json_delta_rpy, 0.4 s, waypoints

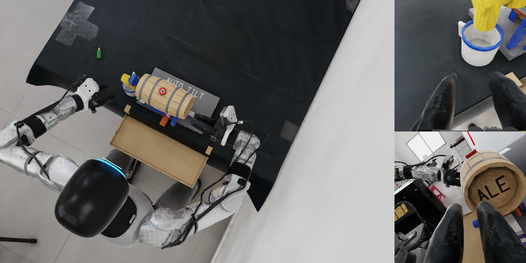R 307 -60 148, -6 100 -6, 83 2 -56, 15. L 267 244 58, 75 -35 -55, -41 -91 3, 33. Camera 101 -177 1220, 16 9 -98, 49 -87 0

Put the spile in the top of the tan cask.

{"right": {"position": {"x": -0.3, "y": 0.1, "z": -0.3}, "rotation": {"roll": 0.0, "pitch": 0.1, "yaw": 0.0}, "grip": 0.19}, "left": {"position": {"x": 9.9, "y": 46.9, "z": 5.2}, "rotation": {"roll": 1.3, "pitch": 5.4, "yaw": 26.4}, "grip": 0.41}}
